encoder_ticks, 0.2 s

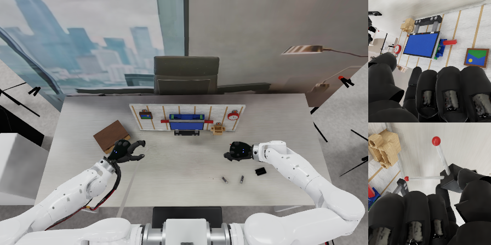R joints -32 -14 -1 -96 -76 -32 -36, 377 -239 142, -7 15 -99, -53 -84 -9, 24, tips -17 -131 192, -8 -161 192, -19 -118 105, -9 -115 98, 5 -116 88. L joints -112 -7 154 -123 8 -11 35, 368 193 279, 3 -86 -52, 99 -5 15, 31, tips -22 135 201, -15 169 194, -13 122 113, 1 121 103, 13 122 91. Camera 22 -5 1233, 45 1 -89, -2 -100 -2
1684,1884,2037,956,1181,1687,1635,24,-17,-131,192,-8,-161,192,-19,-118,105,-9,-115,98,5,-116,88,777,1973,3795,650,2139,1920,2442,31,-22,135,201,-15,169,194,-13,122,113,1,121,103,13,122,91

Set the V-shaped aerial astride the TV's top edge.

1709,1922,2059,826,1152,1733,1717,0,-17,-131,192,-8,-161,192,-19,-118,105,-9,-115,98,5,-116,88,777,1973,3795,650,2139,1920,2442,33,-21,135,201,-15,169,193,-13,122,113,1,121,103,13,122,90
